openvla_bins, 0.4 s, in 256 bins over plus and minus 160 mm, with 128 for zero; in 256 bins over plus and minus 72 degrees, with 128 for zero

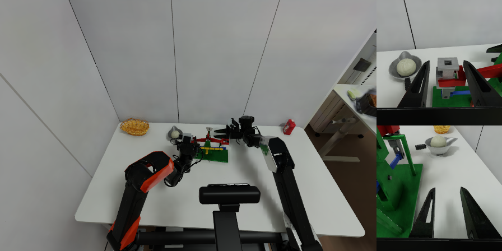R 158 51 948, -97 1 26, 18 -68 71, 31. L 10 64 843, 14 -64 76, 99 10 -10, 46. Camera 773, -1 -70 -71

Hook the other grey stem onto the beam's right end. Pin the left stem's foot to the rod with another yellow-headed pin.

190 149 106 117 156 142 117 122 141 114 125 127 129 80
